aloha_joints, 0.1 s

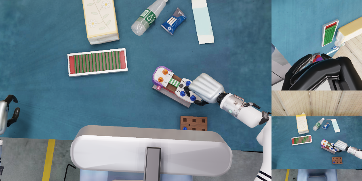R joints 67 -70 -36 -82 -84 68 21, 377 -206 116, -40 41 -82, 71 71 0, 23, tips -22 103 112, -42 122 137, -43 79 92, -54 79 74, -68 84 61. L joints -11 -69 8 -91 79 95 7, 320 420 187, 42 -61 -67, 88 9 47, 17, tips 28 97 114, 53 115 133, 49 78 87, 63 78 74, 72 83 55. Camera 209 1 1117, 19 1 -98, 3 -100 0
[-0.195, -1.208, 0.148, -1.580, 1.375, 1.657, 0.129, 0.17, 0.028, 0.097, 0.114, 0.053, 0.115, 0.133, 0.049, 0.078, 0.087, 0.063, 0.078, 0.074, 0.072, 0.083, 0.055, 1.175, -1.218, -0.623, -1.428, -1.469, 1.194, 0.365, 0.23, -0.022, 0.103, 0.112, -0.042, 0.122, 0.137, -0.043, 0.079, 0.092, -0.054, 0.079, 0.074, -0.068, 0.084, 0.061]

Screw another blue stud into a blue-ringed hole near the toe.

[-0.195, -1.208, 0.148, -1.580, 1.375, 1.657, 0.129, 0.18, 0.028, 0.098, 0.114, 0.053, 0.114, 0.133, 0.049, 0.078, 0.087, 0.063, 0.078, 0.074, 0.072, 0.083, 0.055, 1.180, -1.210, -0.629, -1.432, -1.456, 1.187, 0.368, 0.29, -0.022, 0.103, 0.112, -0.042, 0.122, 0.137, -0.043, 0.079, 0.092, -0.054, 0.079, 0.074, -0.068, 0.084, 0.061]
